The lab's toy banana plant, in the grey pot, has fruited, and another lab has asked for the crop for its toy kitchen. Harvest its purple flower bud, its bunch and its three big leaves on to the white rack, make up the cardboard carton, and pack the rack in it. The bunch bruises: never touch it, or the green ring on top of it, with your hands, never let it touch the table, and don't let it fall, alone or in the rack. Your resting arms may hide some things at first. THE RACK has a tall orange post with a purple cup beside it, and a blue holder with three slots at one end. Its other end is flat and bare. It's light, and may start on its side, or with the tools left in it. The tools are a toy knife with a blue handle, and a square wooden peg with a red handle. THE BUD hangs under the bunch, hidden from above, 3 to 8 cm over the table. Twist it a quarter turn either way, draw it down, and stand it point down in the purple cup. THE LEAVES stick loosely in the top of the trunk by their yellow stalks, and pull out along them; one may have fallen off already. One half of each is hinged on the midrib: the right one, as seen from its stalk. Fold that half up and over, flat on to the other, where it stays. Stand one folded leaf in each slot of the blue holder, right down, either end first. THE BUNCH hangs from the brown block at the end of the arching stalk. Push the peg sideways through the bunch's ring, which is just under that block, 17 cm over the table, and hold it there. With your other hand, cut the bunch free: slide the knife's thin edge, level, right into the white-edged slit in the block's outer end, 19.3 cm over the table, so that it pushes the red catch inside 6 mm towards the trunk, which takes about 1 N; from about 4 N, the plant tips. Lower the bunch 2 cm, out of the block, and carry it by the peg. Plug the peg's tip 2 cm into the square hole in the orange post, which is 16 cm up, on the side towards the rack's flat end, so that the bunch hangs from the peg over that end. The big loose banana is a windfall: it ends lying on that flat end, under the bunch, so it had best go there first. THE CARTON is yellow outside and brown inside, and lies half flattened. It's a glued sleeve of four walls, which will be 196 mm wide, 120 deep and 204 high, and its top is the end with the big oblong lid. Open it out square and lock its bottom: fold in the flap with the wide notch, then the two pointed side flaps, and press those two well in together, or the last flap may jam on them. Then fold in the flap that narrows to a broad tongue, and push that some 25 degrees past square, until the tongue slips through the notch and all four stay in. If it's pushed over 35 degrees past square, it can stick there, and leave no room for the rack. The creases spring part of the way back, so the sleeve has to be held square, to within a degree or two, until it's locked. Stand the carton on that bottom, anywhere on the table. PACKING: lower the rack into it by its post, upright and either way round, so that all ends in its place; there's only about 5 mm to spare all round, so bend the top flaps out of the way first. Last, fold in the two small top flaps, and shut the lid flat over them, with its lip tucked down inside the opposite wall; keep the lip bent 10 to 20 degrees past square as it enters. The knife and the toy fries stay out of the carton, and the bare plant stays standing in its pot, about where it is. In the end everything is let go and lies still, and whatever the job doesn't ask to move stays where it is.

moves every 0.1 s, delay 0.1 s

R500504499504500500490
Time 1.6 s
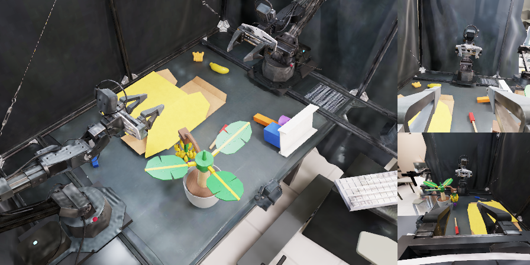C551 R526660456429503430430500571063 L465655402568500573427510568063

R500508498508499499490
R501514495513497498493
R502517491518496498500
R503518490520494499500
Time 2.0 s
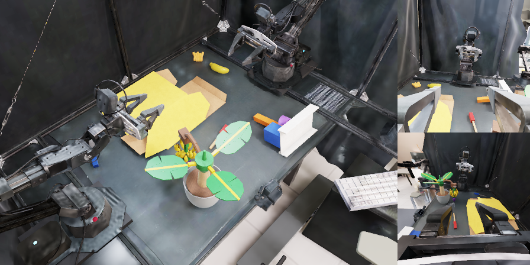C551 R526665456430513430429492570053 L465655402568500573427510568063

R503518490521493499500
R504517491520493499500
R504518492520492498500
R504518492519491498500
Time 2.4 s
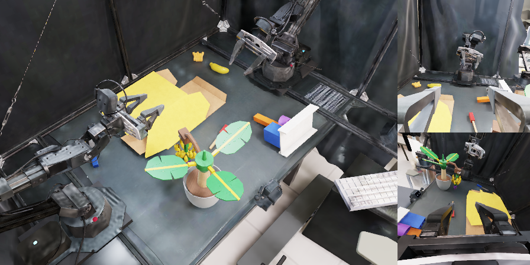C551 R528674453436533431423476559053 L465655402568500573427510568063

R504519493518491497500
R504518494517491496500
R504519495516491496500
R504519495516490496500
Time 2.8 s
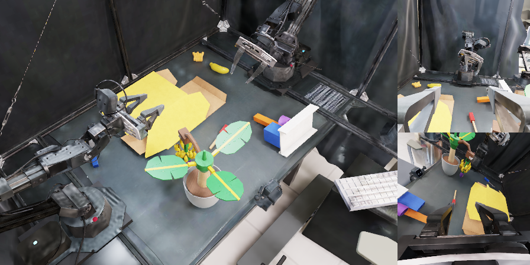C551 R530683452446552434416465541053 L465655402568500573427510568063

R504519496516490496500
R503520497515490495500
R503521497515489495500
R504521497514488495500
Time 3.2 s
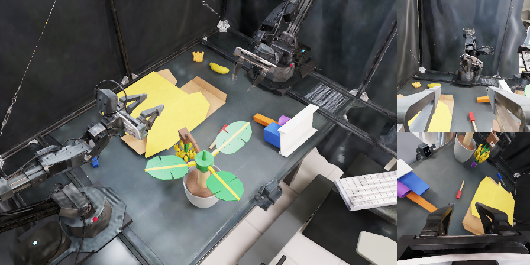C551 R533692451458568440410462519053 L465655402568500573427510568063

R505521498513487494500
R506521497512486494500
R507521498511486493500
R508521498510486492500
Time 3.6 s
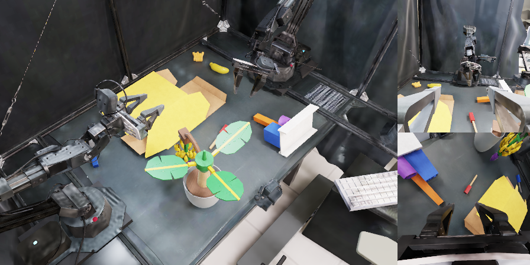C551 R536702451474581448406467494053 L465655402568500573427510568063

R509520498509485492500
R511519498508485491500
R513519498507484491500
R514518498505483490500
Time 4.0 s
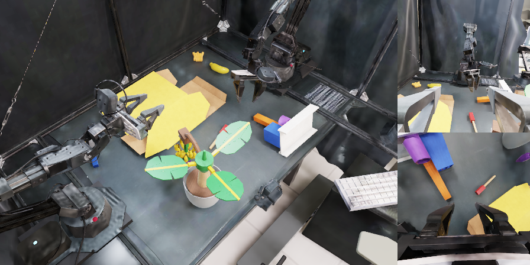C551 R540711451493589456407478471053 L465655402568500573427510568063

R515516498503483490500
R509508498501491493500
R510505498500492493500
R511504498500491494500
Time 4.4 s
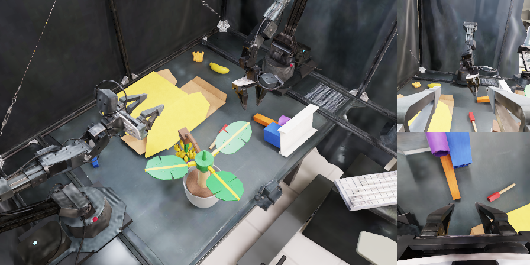C551 R546717451511591461413490452053 L465655402568500573427510568063

R511503498500490494500
R506500498499494496500
R506499498499495496500
R505499498498495496500
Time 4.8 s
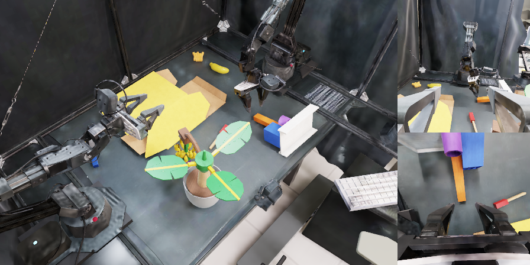C551 R550719451521591464418496443053 L465655402568500573427510568063

R506499498498495496500
R505499498498496496500
R505498498499495496500
R505498498499495496500
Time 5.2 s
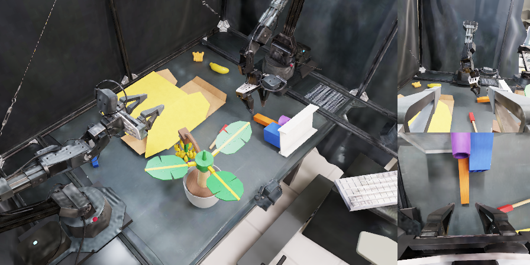C551 R552721451528590465422499437053 L465655402568500573427510568063

R503497497499497498500
R501497497
R499496498
R499496498
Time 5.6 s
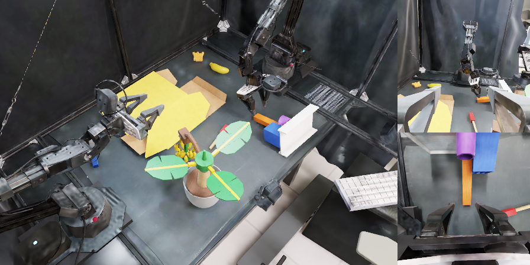C551 R554721451531589467425502434053 L465655402568500573427510568063

R499496498
R499496498
R500496498
R499496498
R499497499
R499498499
hold
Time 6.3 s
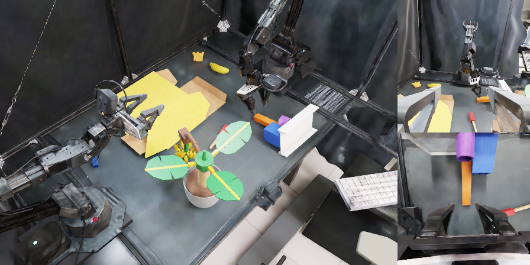C551 R554720451531589466425501434053 L465655402568500573427510568063

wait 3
R501508497
R503515494
R503520493499500499500
R506519495
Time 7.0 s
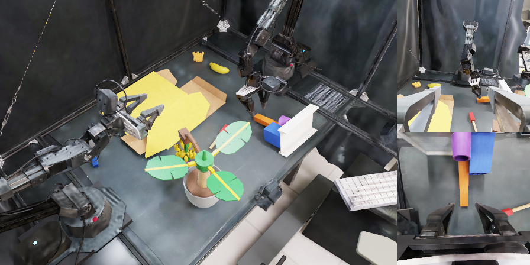C551 R552722449530588464424499435053 L465655402568500573427510568063

R508517498
R509515499
R509514500
R509513501
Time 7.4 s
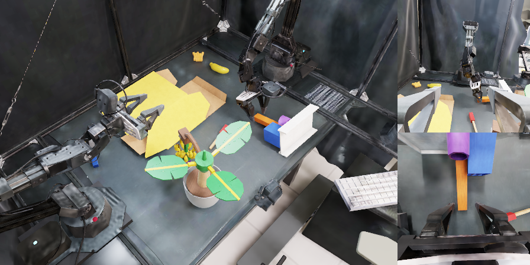C551 R553726447530588463424498435053 L465655402568500573427510568063

R509512501
R509512501
R508511502
R508508503502500499460
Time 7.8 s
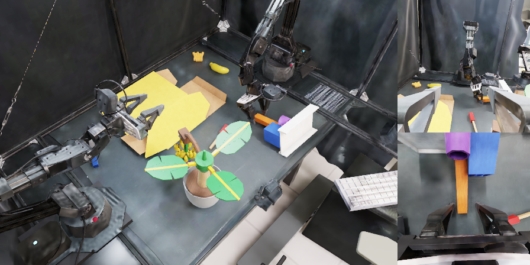C551 R554729446530588463424498435053 L465655402568500573427510568063

R507506504502500499460
R507505505502499499461
R506504504502499499475
R506505505502499499475
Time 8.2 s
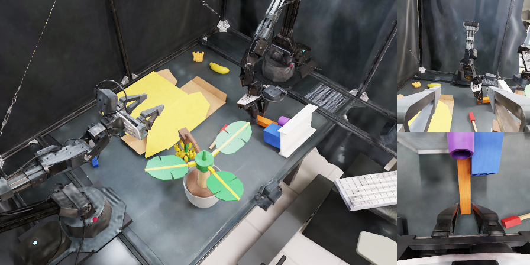C551 R554729445529588463424498435026 L465655402568500573427510568063

R505504504502499499475
R504504503
R504504503
R505504504
R505504504
R505504504
R505504504
R504504503
R504504503
R505504504
R505504503
R505504504
R504503503
R505504504
R503492502507500505490
R501479500512499511490
R497469495514497516490
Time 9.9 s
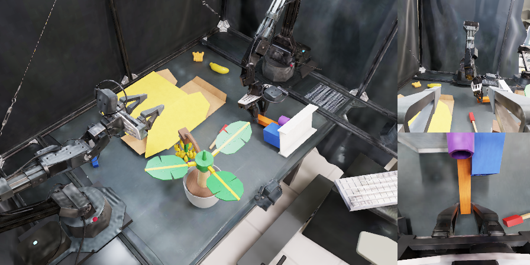C551 R555728446527591468423500436026 L465655402568500573427510568063

R492464491513494518490
R491464488513492519490
R491465486513491519490
R492465484512491518490
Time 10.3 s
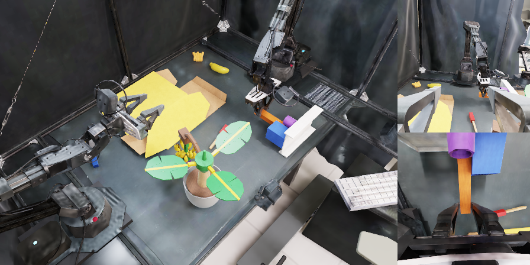C551 R554718445511599487427499432026 L465655402568500573427510568063

R492465483512491518490
R494467482512491518490
R496469482511490518490
R499471481511489518490
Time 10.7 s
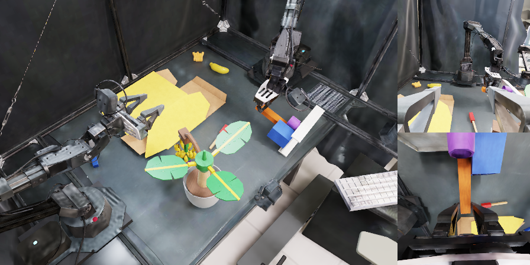C551 R553708441492600504435497424026 L465655402568500573427510568063

R500472480510489518490
R501473480510490518490
R502473481509490518490
R504475483508489518490
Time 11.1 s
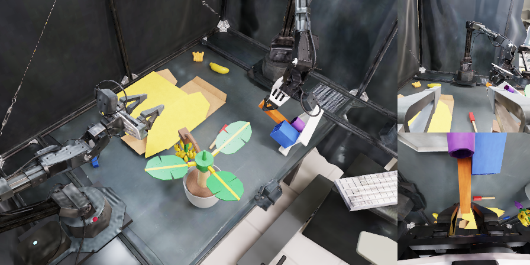C551 R554700436470594515447497415026 L465655402568500573427510568063

R506476483507489519490
R508478484506489519490
R510480485506488519490
R511481487505488519490
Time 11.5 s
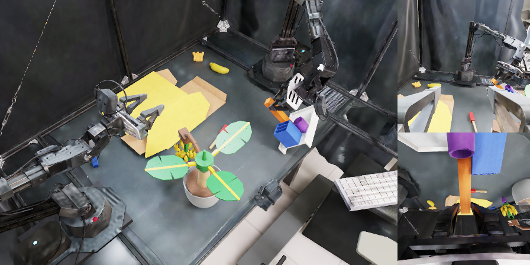C551 R557694432449584520460497409026 L465655402568500573427510568063

R511482489505488520490
R512484490504487520490
R513485492503487520490
R514487496502487519490
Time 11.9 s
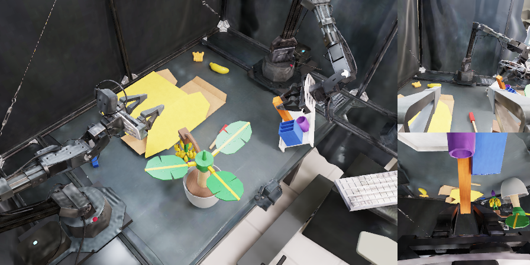C551 R562689428427567515477497403026 L465655402568500573427510568063

R515489499502487520490
R515492502502487520490
R515493504501486520490
R515495507500486520490
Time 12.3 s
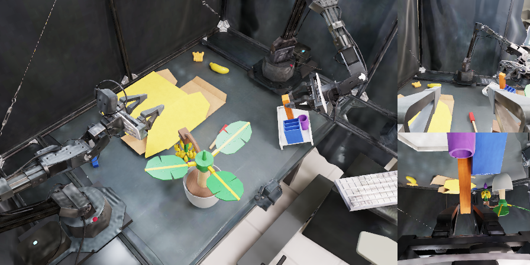C551 R568687429414551506491497400026 L465655402568500573427510568063

R515496509500486520490
R509496505500490514490
R508497505499491512490
R506497506498493511490
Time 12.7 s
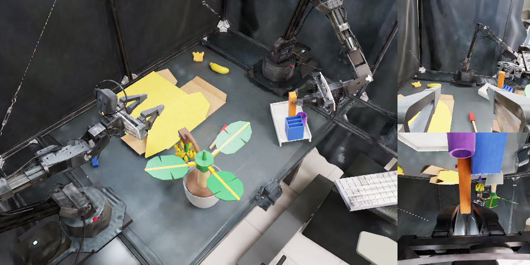C551 R572687432406535494505498400026 L465655402568500573427510568063

R508498506499492511490
R506498504499493509490
R503500502499495506490
R502502500499497505490
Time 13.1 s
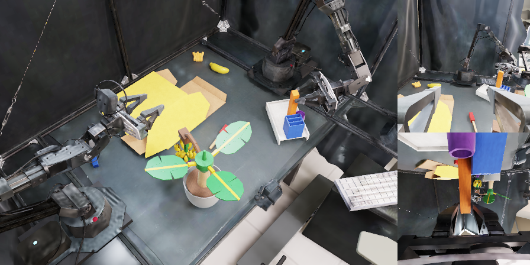C551 R575687435404526487513498401026 L465655402568500573427510568063

R500502500499498504490
R500502498499498503490
R500504498
R500505498
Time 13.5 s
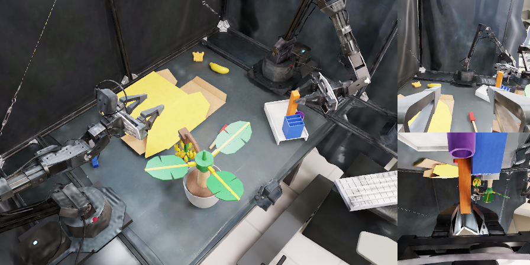C551 R575688435404522485515498401026 L465655402568500573427510568063

R499504499
R499503499
R499503499
R498503499
R498503499
R499503499
R499503499
R499503499
R499503499
R499503499
R499503499
R499503499
R499503499
R499503499500500499524
R499503499500500499524
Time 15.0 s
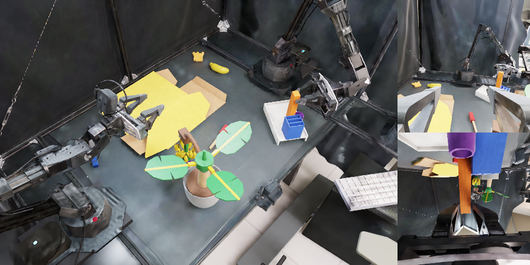C551 R576689435404521484516498401027 L465655402568500573427510568063

R499502499500500500520
R498498500
R498497499
R498497499
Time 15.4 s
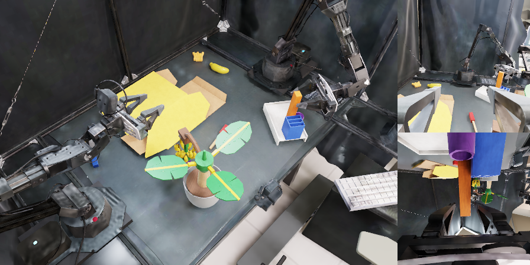C551 R576690435404522484516498401048 L465655402568500573427510568063

R499498500
hold
hold
hold
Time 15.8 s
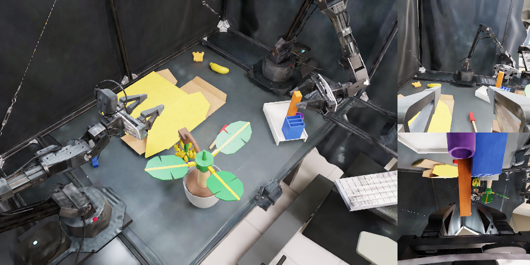C551 R575690435404522485515498401048 L465655402568500573427510568063

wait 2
R509498502
R519496503
R523491504499500499500
R523488504499501497500
R505471507497506493500
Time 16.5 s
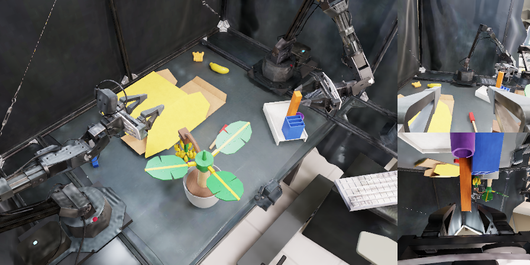C551 R579688436403521486514498401048 L465655402568500573427510568063

R488454509495510488500
R474446514494512485508
R466446517494514484508
R462453522496514483505
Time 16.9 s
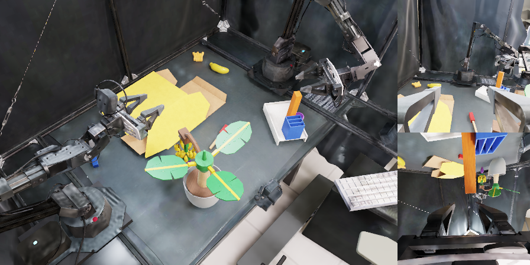C551 R575674440405532495503493400053 L465655402568500573427510568063

R458458526497514483500
R461469526498512484500
R465477525499509486500
R469484523499508487500
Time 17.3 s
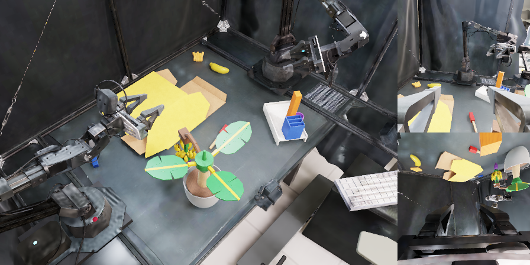C551 R561661449413548509486493401056 L465655402568500573427510568063

R480490514499505491500
R480494515500504491500
R477497518501504489500
R471499524501506487500
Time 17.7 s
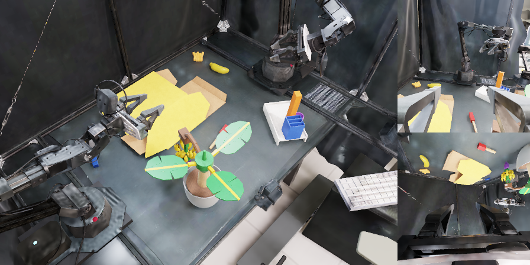C551 R553658456420558516478496403056 L465655402568500573427510568063

R479500517501505491500
R480506517502504490500
R479513519503503488500
R473515525503504487500
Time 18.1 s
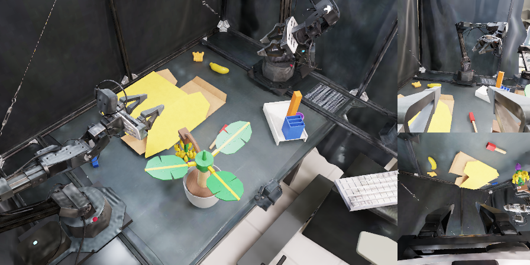C551 R544658464429567522471501404056 L465655402568500573427510568063

R481511516502503491500
R484515515502502491500
R484521516502502489500
R478526522503504487500
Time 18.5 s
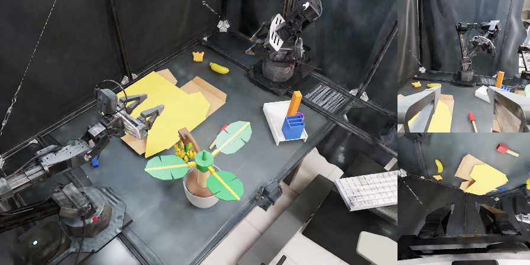C551 R537663471439574527468508406056 L465655402568500573427510568063

R484519515501503490500
R487521514500503490500
R487525515500502489500
R483531520500503488500
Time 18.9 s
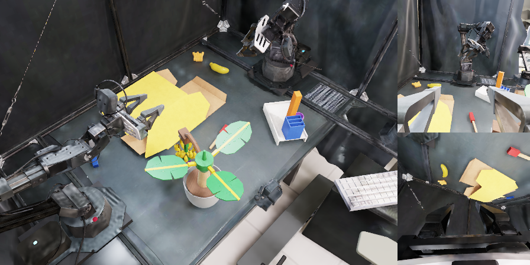C551 R531670478450581531465514407056 L465655402568500573427510568063

R488522515500502491500
R490524514499502491500
R490528515498502490500
R488533521497504489500
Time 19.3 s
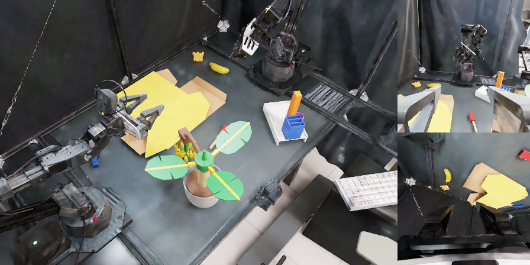C551 R527678485460586533464518409056 L465655402568500573427510568063

R491524514498503492500
R492524514497503492500
R493529516496503491500
R491535522494505490500
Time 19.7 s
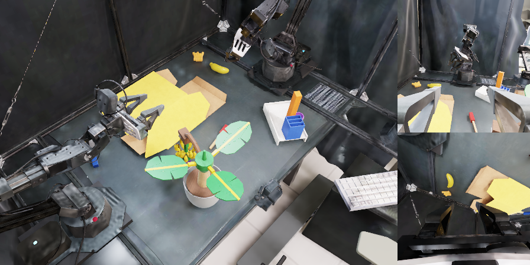C551 R523688492472591531461519410056 L465655402568500573427510568063

R494526515496504492500
R495525515495504494500
R496528517494504493500
R494533524492507493500
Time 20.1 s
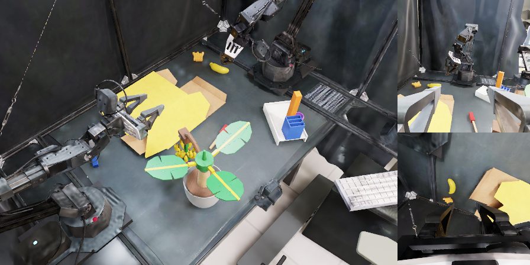C551 R522696498480594528458517411056 L465655402568500573427510568063

R496525518494506495500
R497524518493505497500
R497526521492505497500
R496528527491508497500
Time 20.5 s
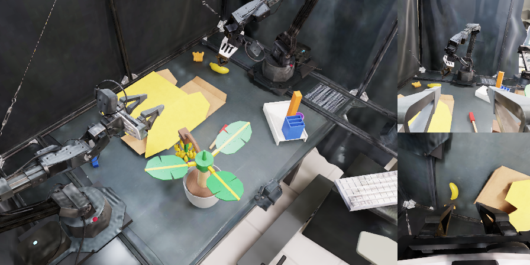C551 R520705506486597522453513413056 L465655402568500573427510568063

R497522521493507498500
R497517517494505500500
R496512515494504501500
R496510516495504502500
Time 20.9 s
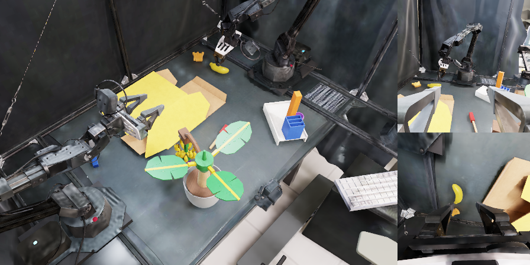C551 R519711514488598515447507415056 L465655402568500573427510568063

R496509515496504502500
R497508510497503502500
R497507508497502501500
R497506507497502501500
